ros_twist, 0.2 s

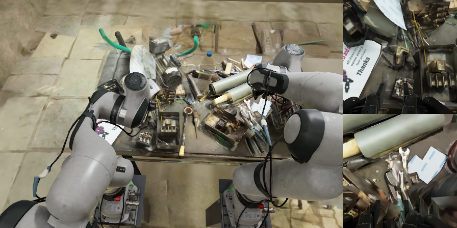R 453 -392 215, 9 0 -100, 12 -99 1, 40. L 317 200 266, 28 11 -95, 0 -99 -12, 33. Camera -197 24 1115, 50 3 -86, 5 -100 -1

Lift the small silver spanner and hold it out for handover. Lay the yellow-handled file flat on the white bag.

right_twist: {linear: {x: 0.075, y: -0.014, z: -0.107}, angular: {x: -0.02, y: 0.25, z: 0.10}}
right_gripper: {position: 0.040}
left_twist: {linear: {x: -0.017, y: -0.116, z: -0.073}, angular: {x: 0.03, y: 0.13, z: 0.02}}
left_gripper: {position: 0.032}
